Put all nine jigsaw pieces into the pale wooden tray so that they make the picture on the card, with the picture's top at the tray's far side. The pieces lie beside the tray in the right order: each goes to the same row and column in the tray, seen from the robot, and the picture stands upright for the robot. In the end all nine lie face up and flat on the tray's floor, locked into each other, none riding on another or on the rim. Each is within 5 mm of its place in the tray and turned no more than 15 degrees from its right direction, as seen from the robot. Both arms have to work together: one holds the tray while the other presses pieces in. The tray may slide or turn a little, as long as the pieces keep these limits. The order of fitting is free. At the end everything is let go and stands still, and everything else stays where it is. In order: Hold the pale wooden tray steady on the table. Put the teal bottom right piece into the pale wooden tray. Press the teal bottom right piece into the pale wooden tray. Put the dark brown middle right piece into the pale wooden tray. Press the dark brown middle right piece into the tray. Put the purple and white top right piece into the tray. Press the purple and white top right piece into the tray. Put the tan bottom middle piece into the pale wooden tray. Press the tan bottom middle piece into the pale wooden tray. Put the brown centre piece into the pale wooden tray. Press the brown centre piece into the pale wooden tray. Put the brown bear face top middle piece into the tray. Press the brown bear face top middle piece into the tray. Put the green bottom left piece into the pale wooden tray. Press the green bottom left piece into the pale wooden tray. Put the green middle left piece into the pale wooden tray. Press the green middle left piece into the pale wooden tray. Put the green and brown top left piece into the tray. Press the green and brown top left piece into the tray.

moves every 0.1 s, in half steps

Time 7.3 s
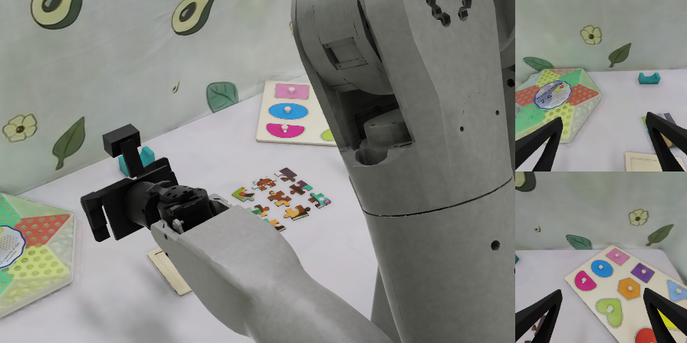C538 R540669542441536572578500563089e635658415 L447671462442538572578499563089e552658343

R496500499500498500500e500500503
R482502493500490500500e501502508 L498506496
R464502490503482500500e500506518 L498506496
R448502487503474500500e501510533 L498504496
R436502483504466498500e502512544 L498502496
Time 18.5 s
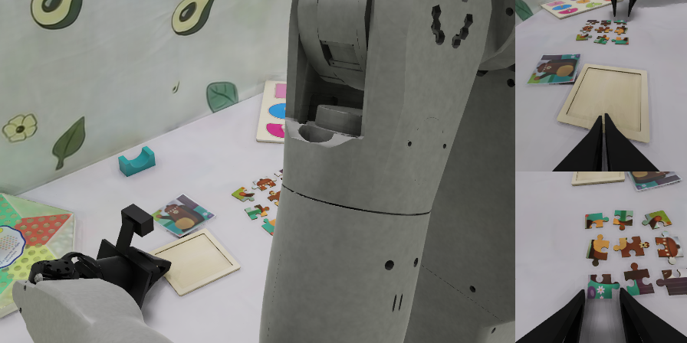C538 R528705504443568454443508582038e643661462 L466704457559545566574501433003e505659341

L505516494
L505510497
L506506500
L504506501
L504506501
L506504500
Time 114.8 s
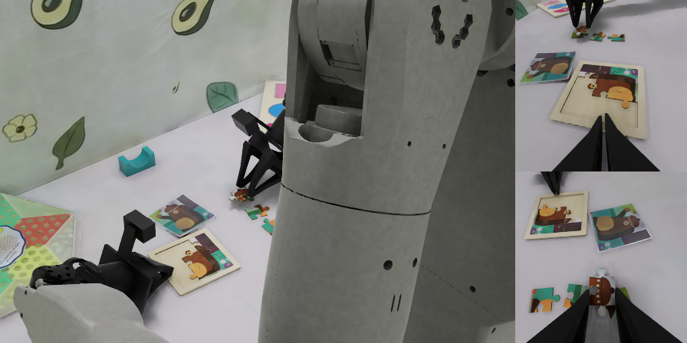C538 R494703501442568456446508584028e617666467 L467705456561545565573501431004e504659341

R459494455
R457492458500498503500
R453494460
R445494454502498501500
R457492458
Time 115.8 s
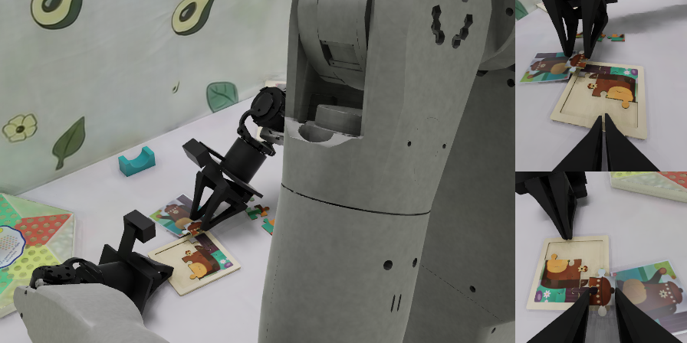C538 R475702479442567454443508582028e605668458 L467705456561545565573501431004e504659341

R477506483500500500500
R479508485
R480504486
R486500483
R492502485
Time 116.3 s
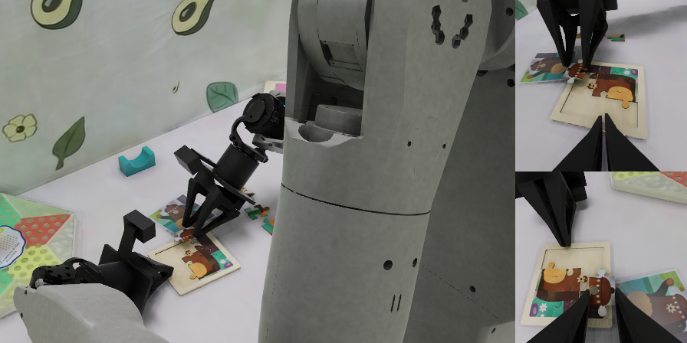C538 R473704476443567454444508582028e602668457 L467705456561545565573501431004e504659341

R495504488
R495504488
R496506483
R496506481
R494506482
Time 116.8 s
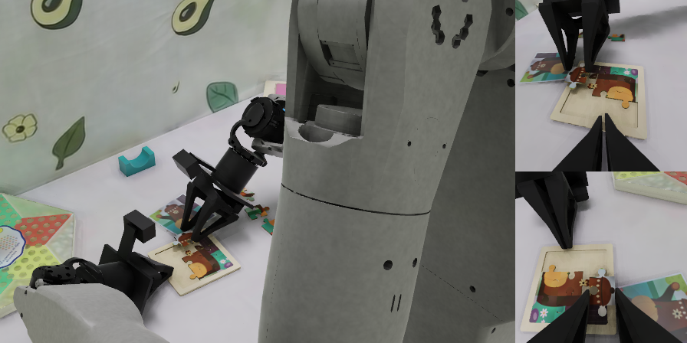C538 R472704475442568454444508582028e602668456 L467705456561545565573501431004e504659341

R495504488
R496502492
R497502495
R497502495
R497502495
R497502495
R498502496
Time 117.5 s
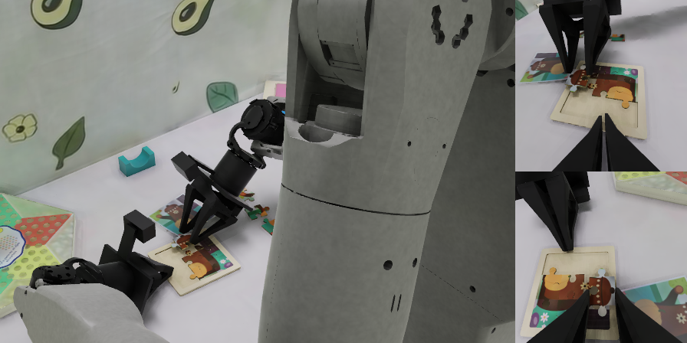C538 R471705474442568454444508582028e602668455 L467705456561545565573501431004e504659341

R498502496
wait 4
R500502497
R500502494
R501504493
R502504494
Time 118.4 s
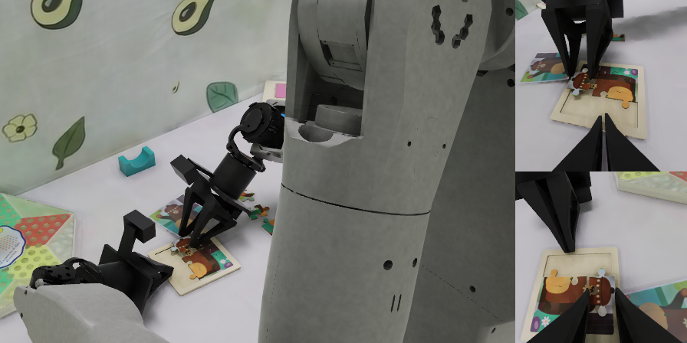C538 R471705472442568454444508582028e602668454 L467705456561545565573501431004e504659341

R501504496
R500504497
R500502494
hold
hold
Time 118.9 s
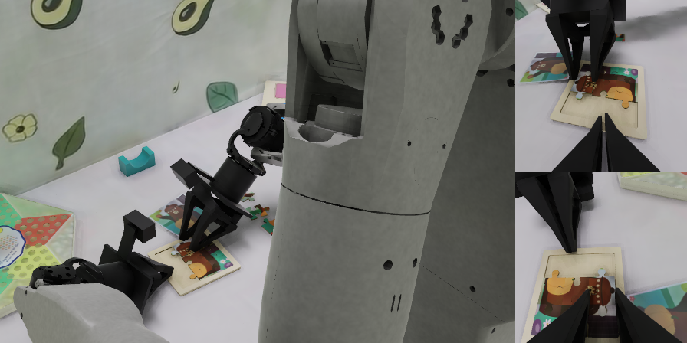C538 R472706471442568454444508582028e602668453 L467705456561545565573501431004e504659341

R499498502500500500514
R499498502500500500508
hold
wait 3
R500490500
R498480499
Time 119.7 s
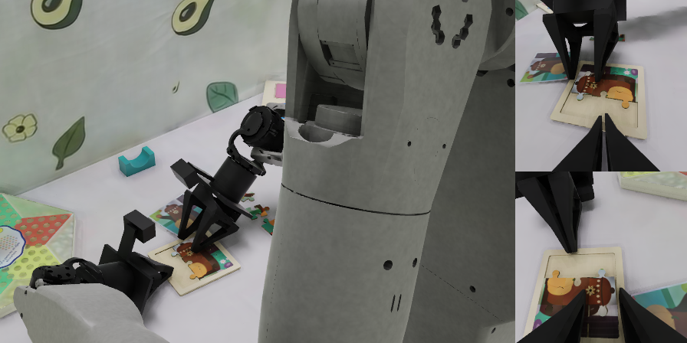C538 R472705471442568454444508583036e602668453 L467705456561545565573501431004e504659341

R486484501
R475490505
R482500503500500500470
R497506497500500500470
R508520499500500500483
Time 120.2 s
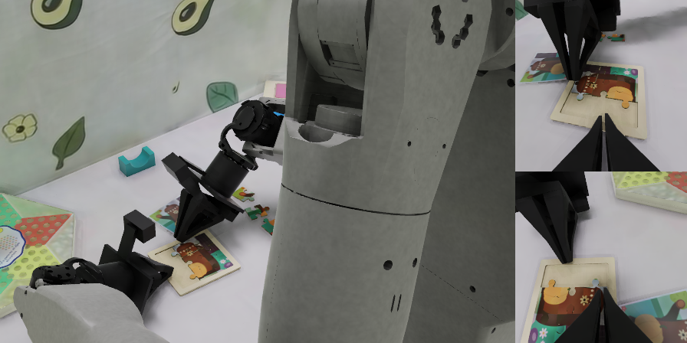C538 R468704472442567454444508583002e600668454 L467705456561545565573501431004e504659341

R512530505
R516526503500500497506
R516512500498500499505
R512510505500500497505
R508512509
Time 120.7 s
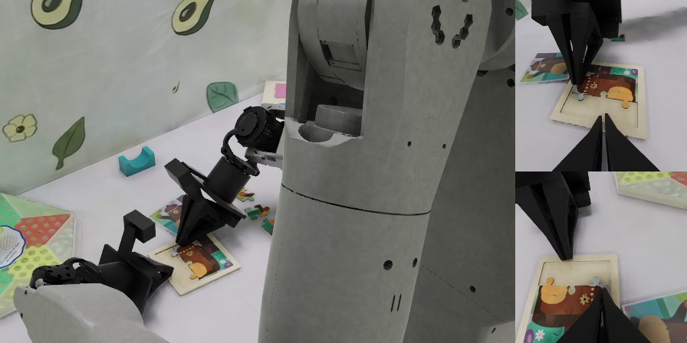C538 R469706471441567454443507582002e600668453 L467705456561545565573501431004e504659341

R502510510
R499512507
R500512500
R502512494
R510510495
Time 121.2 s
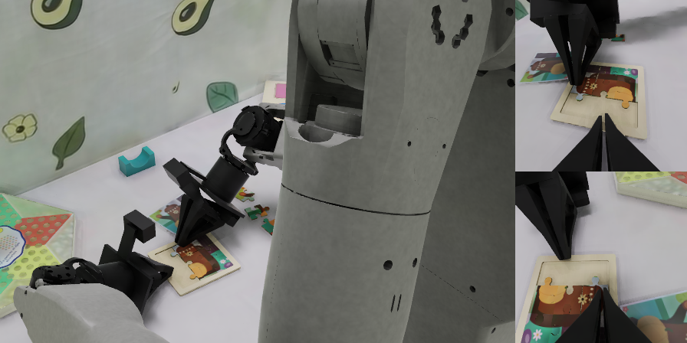C538 R468706472442567454443508582003e600668454 L467705456561545565573501431004e504659341

R515510494
R518510500
R517510504
R510510506
R502510504
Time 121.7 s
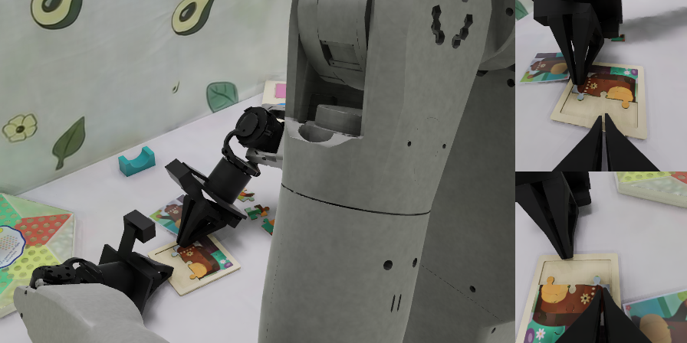C538 R469706471442567454444507582003e601668453 L467705456561545565573501431004e504659341

R500504503
R500498503
R502486510
R501472514
R501478511
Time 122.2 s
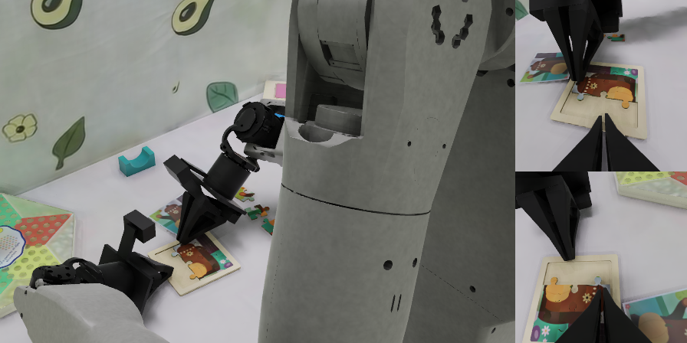C538 R469704471443568453444509582003e600668454 L467705456561545565573501431004e504659341

R499490510
R504500508
R506504505
R506504505
R506504505
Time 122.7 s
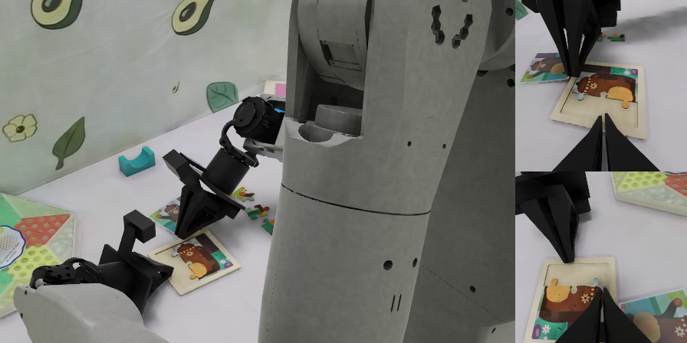C538 R469702472442567454444508582003e600668454 L467705456561545565573501431004e504659341

R503502503
hold
hold
hold
R513494506500500500536
R528490510500500500536
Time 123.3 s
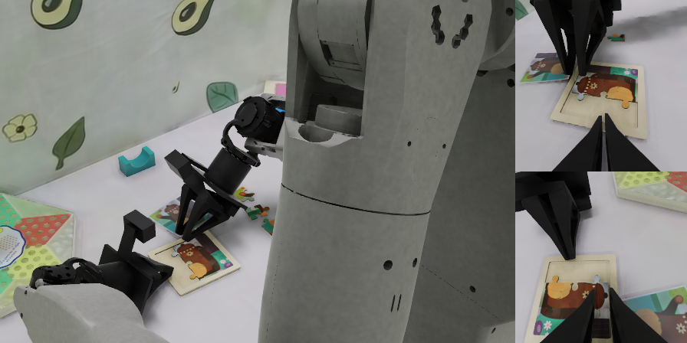C538 R470702473443568454443508582025e601668455 L467705456561545565573501431004e504659341

R552490523500500500522
R569496527500498500505
R552504515
R551508517
R554498520
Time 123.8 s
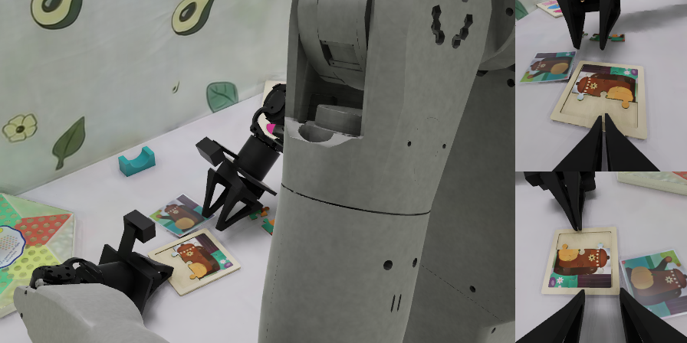C538 R482700479443568454443508582038e611667458 L467705456561545565573501431004e504659341

R561498520
R569508532
R569508530500498500500
R566508524
R562508523
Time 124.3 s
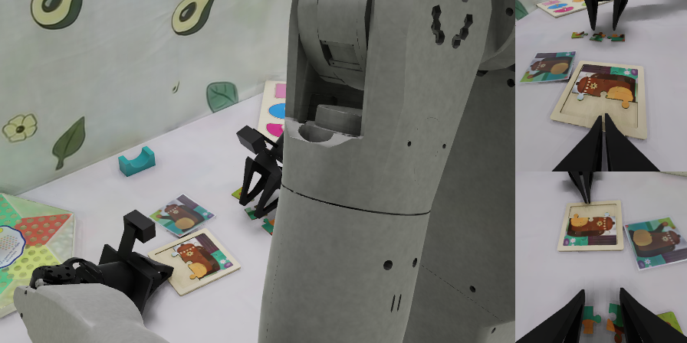C538 R498701487443568453442507581038e623666460 L467705456561545565573501431004e504659341

R556510521
R548508514500498500500
R539512509
R530512505
R524512502
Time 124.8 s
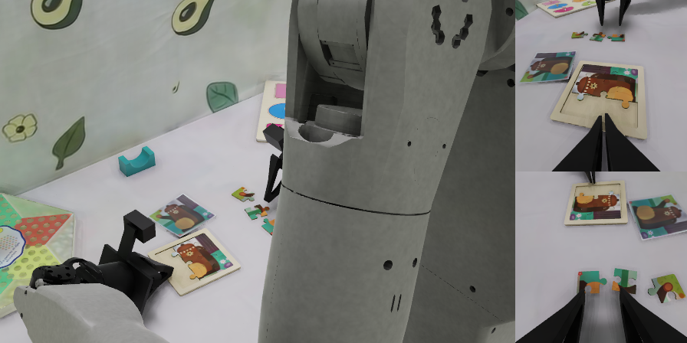C538 R507703491444568453441507581038e630665461 L467705456561545565573501431004e504659341

R512510492
R503510484
R499508483
R497508485
R497508479
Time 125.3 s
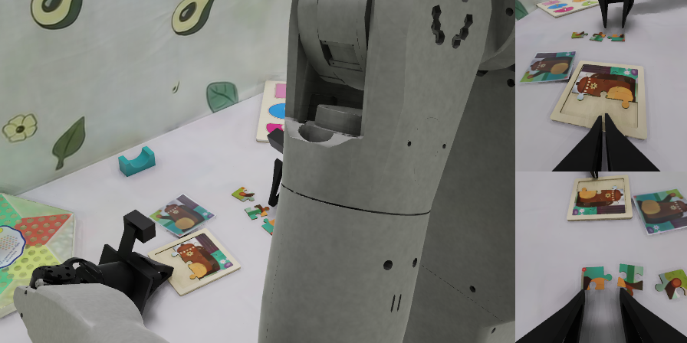C538 R508705490444568453442507581038e632664460 L467705456561545565573501431004e504659341

R496506481
R496506483
R496504489
R496502492
R498502493
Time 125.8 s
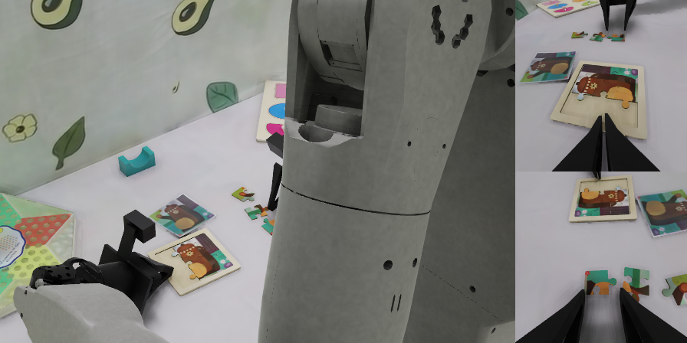C538 R508705488444568453441507581038e632664459 L467705456561545565573501431004e504659341

R498502493
R498500493
hold
hold
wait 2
R500504497
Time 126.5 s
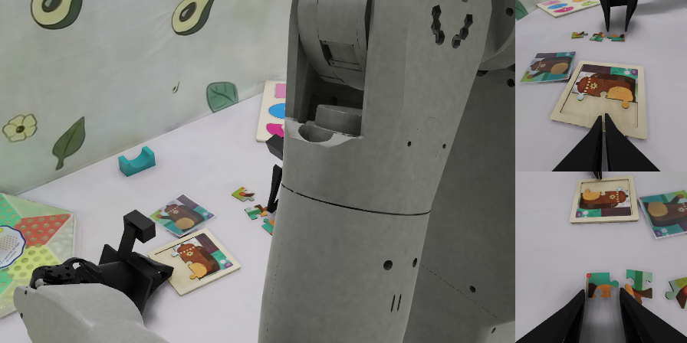C538 R508706487444568453442507581038e632665458 L467705456561545565573501431004e504659341

R501506496
R502506491
R501506490
R499510492
R499512492
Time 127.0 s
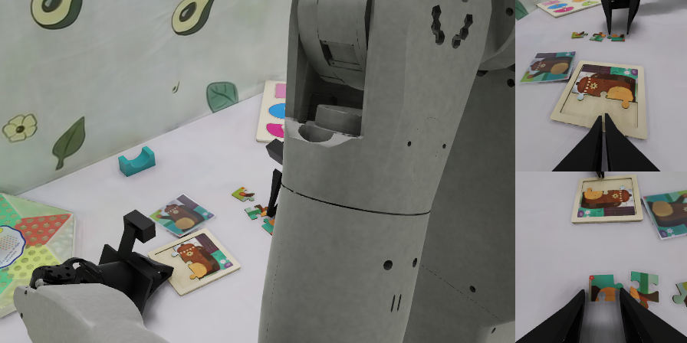C538 R507707486443568453442507581038e632665457 L467705456561545565573501431004e504659341

R501510496
R503506497
R501504498498498499486
R501504498498498499486
R499504502500500500491
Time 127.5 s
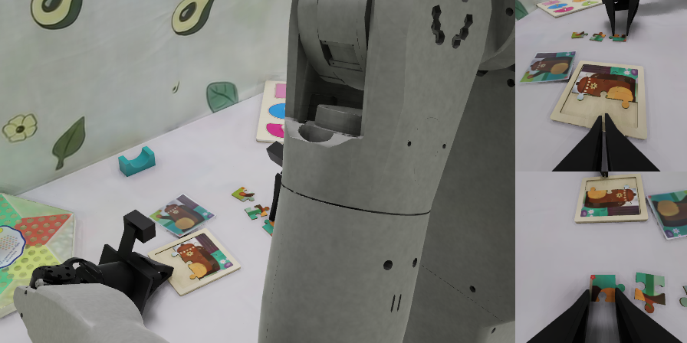C538 R508707485444567452440508580028e632665457 L467705456561545565573501431004e504659341

R497504503
R499504504
R499504504
R499504504500502500506
R499504504
R498500506
R498494509
R498484506
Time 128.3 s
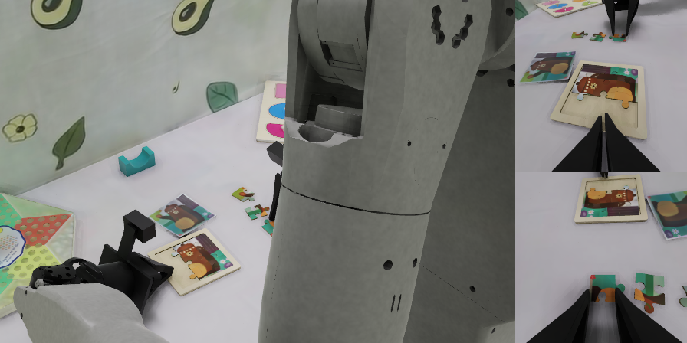C538 R508707485444567452441508580028e632665457 L467705456561545565573501431004e504659341

R496472505
R499478504
R499486504
R500492503
R500494503
R503494503
R502494504
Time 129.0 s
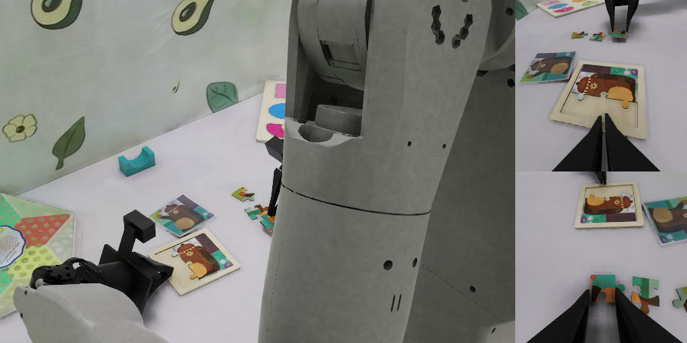C538 R507705485443567452441508580028e632665457 L467705456561545565573501431004e504659341

R502496501
hold
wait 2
R490494494
R476490485
R456484471
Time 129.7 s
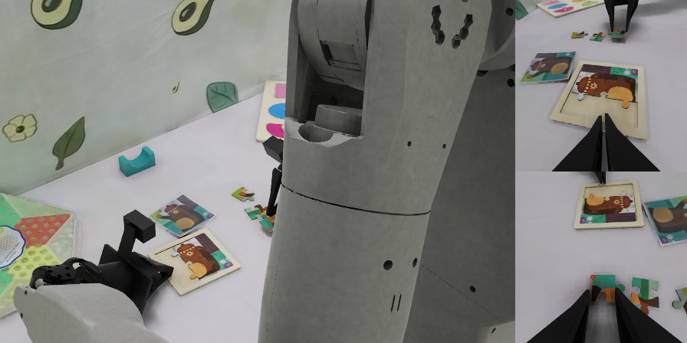C538 R507705485444568452441508581028e631665457 L467705456561545565573501431004e504659341

R440482457
R430482449
R429486453
R442490464500504503500
R444496464
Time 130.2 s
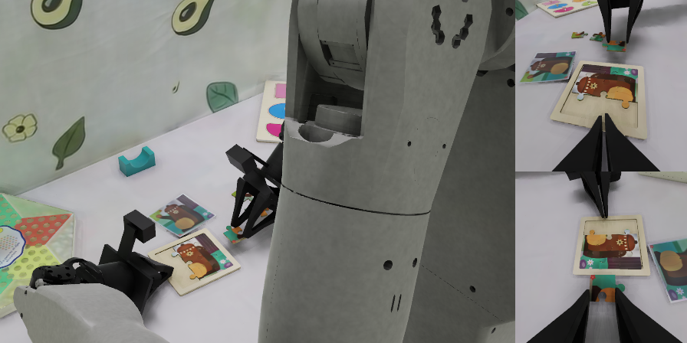C538 R491701473443567453442508581028e620667454 L467705456561545565573501431004e504659341

R441498458
R444498458
R443494462
R451500469
R459502471
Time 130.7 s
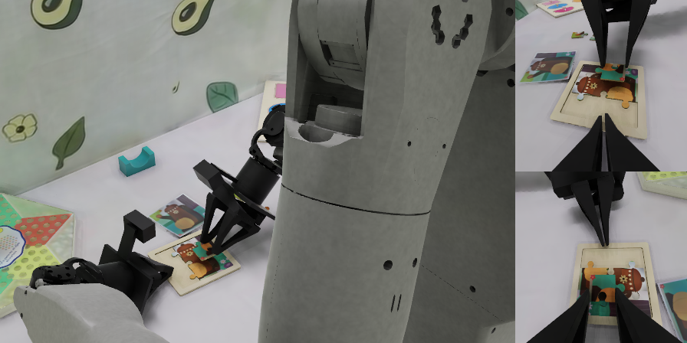C538 R480702464443567453442508581028e612668450 L467705456561545565573501431004e504659341

R466504472500502500500
R474506478
R479506482
R485502490
R491502489
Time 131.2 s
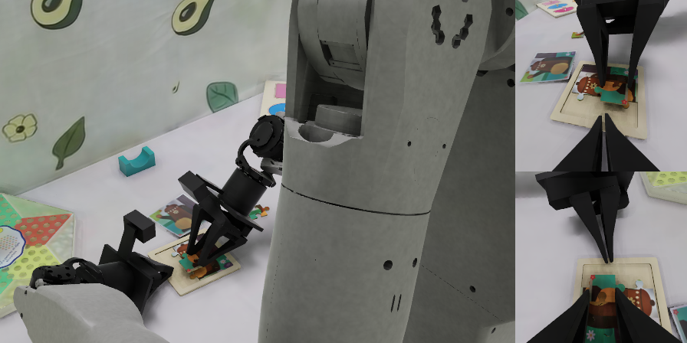C538 R476703460443567453442508581028e608668447 L467705456561545565573501431004e504659341

R492504488
R496504486
R496504483
R497504485
R497506482
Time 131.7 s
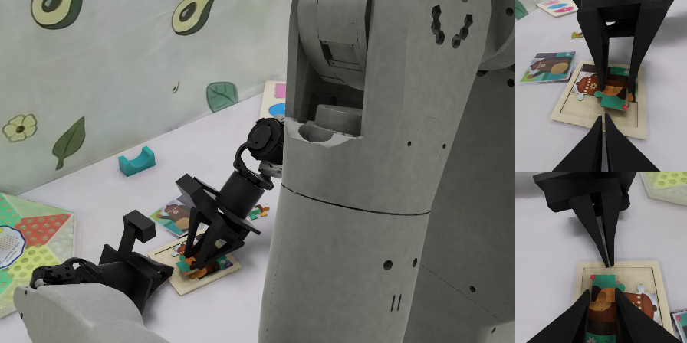C538 R475704459443568453443508582028e607668447 L467705456561545565573501431004e504659341

R498506480
R499504486
R498502490
R498502493
R497502495
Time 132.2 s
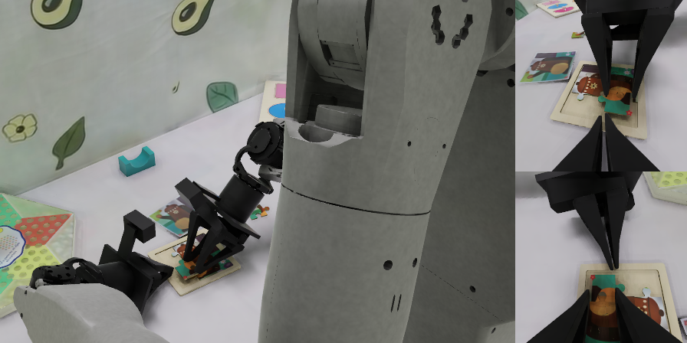C538 R474704457443568453443508582028e608668445 L467705456561545565573501431004e504659341

R500502494
R500502497
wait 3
R501502498
R501504498
R501504496
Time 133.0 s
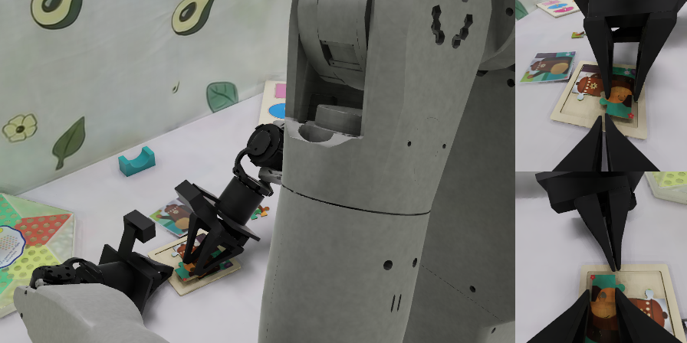C538 R474705457443567453443508582028e608668445 L467705456561545565573501431004e504659341

R501504493
R498502493
R498502493
R500502494
R500502494
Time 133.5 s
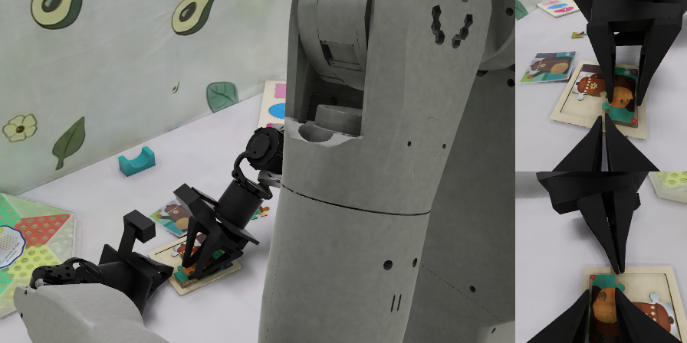C538 R474706455443567453443508582028e607668444 L467705456561545565573501431004e504659341

R501502496
hold
R500500500501500498514
R500500500501500498508
hold
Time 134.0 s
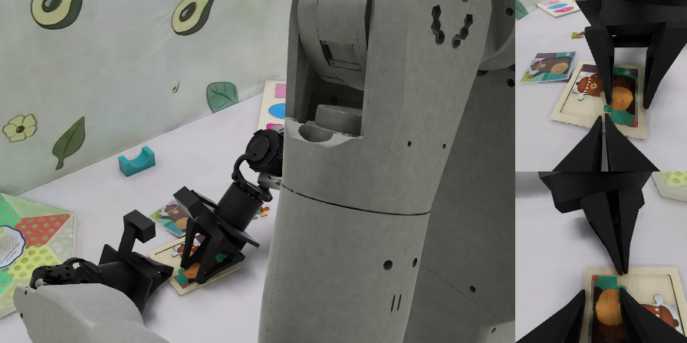C538 R474706454443568454443508581037e608668444 L467705456561545565573501431004e504659341

hold
hold
hold
R499490502
R497480500
R483484499
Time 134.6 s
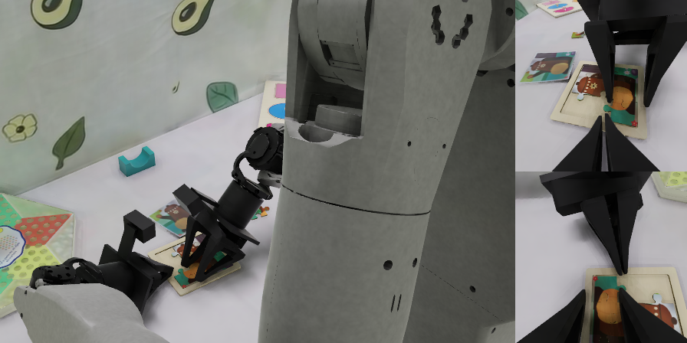C538 R474705454443568454443508582036e607668444 L467705456561545565573501431004e504659341

R466490497
R475500495499498502470
R494506492499500502470
R508520499500500500484e512500510
R513532503e514500514
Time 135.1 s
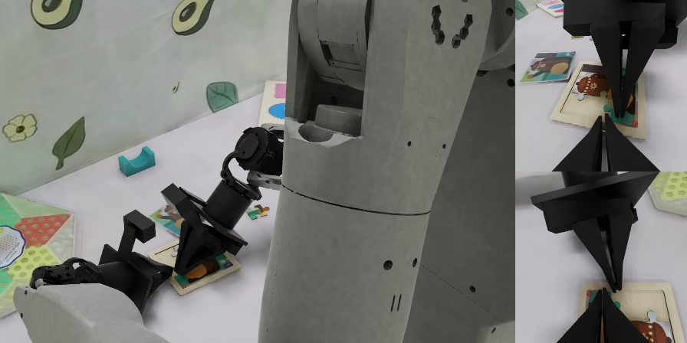C538 R470705453443567453443508582002e604668444 L467705456561545565573501431004e504659341

R516526506501498498505
R515512507
R509510511
R504510517
R498510512
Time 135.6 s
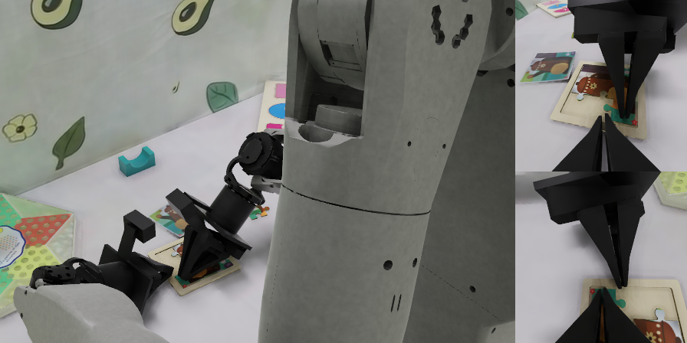C538 R471706453443566452442508581002e606668445 L467705456561545565573501431004e504659341

R495510509
R496510505
R500510497
R507510495
R514510496
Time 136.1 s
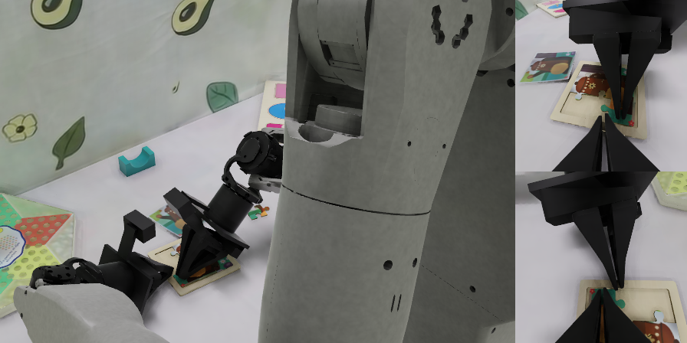C538 R470706453442567453442508581002e605668446 L467705456561545565573501431004e504659341

R516510500
R517510504
R509510508
R500508506
R497502503
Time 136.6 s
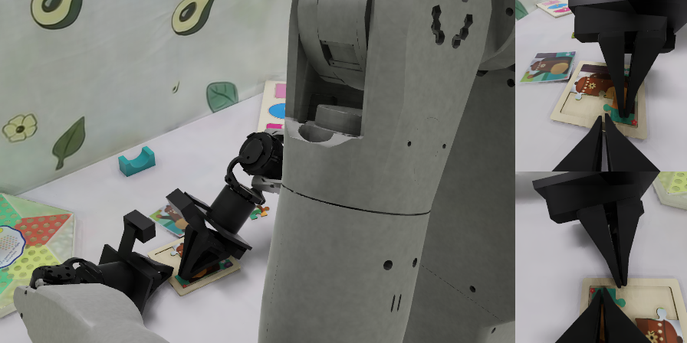C538 R471706453442567453442507581002e606668445 L467705456561545565573501431004e504659341

R497498503
R499486510
R498474514
R498478512
R498488509
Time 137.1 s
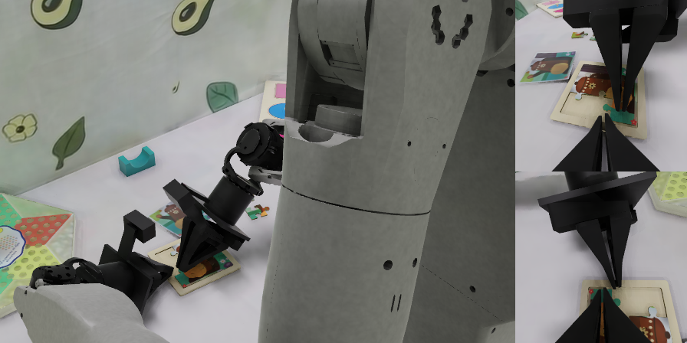C538 R471702454443567453442508581002e605668446 L467705456561545565573501431004e504659341

R502500504
R503504503
R503504503
R503502503
R503502503
hold
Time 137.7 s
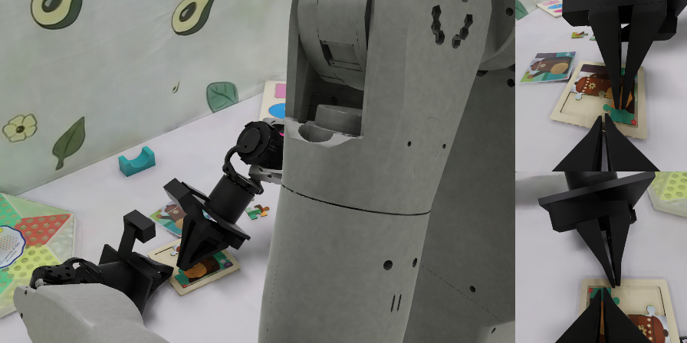C538 R471702455443567453442508581002e605668447 L467705456561545565573501431004e504659341

hold
hold
hold
R506496515500502500536
R512492529500502500536
R524492552500506500523
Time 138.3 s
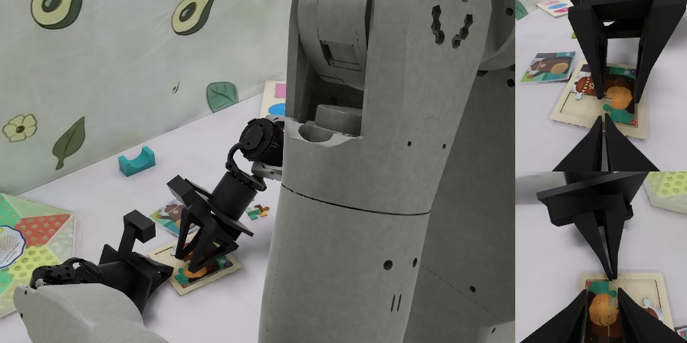C538 R473702458443568454443508582035e606668448 L467705456561545565573501431004e504659341

R533492567500508500505
R525496542
R527500536500504500500
R533498541498506499500
R538496548497506500500
